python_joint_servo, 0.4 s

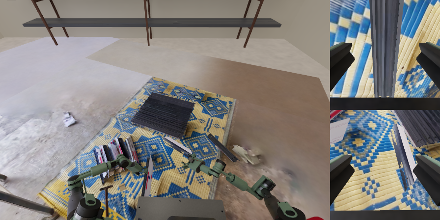R joints 135 -73 -130 -102 27 69 15, 511 -64 264, 61 47 -64, 72 -67 19, 73. L joints 53 54 -31 -86 -74 55 -46, 434 303 99, -1 -42 -91, 0 -91 42, 74. Camera -43 76 1418, 70 3 -72, 4 -100 -1
right.servo_j([2.355, -1.271, -2.263, -1.772, 0.473, 1.197, 0.264])
right.gripper.move(0.073)
left.servo_j([0.928, 0.938, -0.542, -1.505, -1.299, 0.957, -0.795])
left.gripper.move(0.074)

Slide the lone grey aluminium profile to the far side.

right.gripper.move(0.075)
left.servo_j([0.710, 0.713, -0.387, -1.742, -1.301, 1.144, -1.012])
left.gripper.move(0.075)
